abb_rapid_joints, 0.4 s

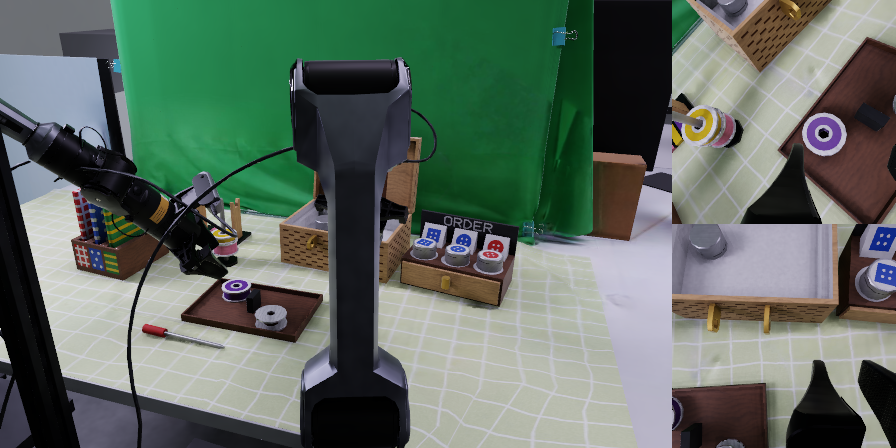R joints 22 96 -64 -22 35 39, 399 -192 130, 52 -3 -85, -4 -100 0, 30. L joints -46 94 -46 54 12 -41, 305 41 94, 57 -34 -75, -73 -64 -26, 65. Camera -370 -413 490, 87 31 -39, 34 -94 0
T_ROB_R: MoveAbsJ [22.5,95.7,-64.4,-21.9,35.4,38.9], vmax, fine, tool0;
T_ROB_R: g_MoveTo 30.1;
T_ROB_L: MoveAbsJ [-45.7,93.9,-46.3,54.2,12.4,-40.8], vmax, fine, tool0;
T_ROB_L: g_MoveTo 64.6;

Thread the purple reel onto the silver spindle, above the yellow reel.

T_ROB_R: MoveAbsJ [22.4,95.7,-64.4,-21.9,35.4,38.9], vmax, fine, tool0;
T_ROB_R: g_MoveTo 30.0;
T_ROB_L: MoveAbsJ [-47.4,98.2,-52.6,47.8,20.3,-54.9], vmax, fine, tool0;
T_ROB_L: g_MoveTo 65.5;
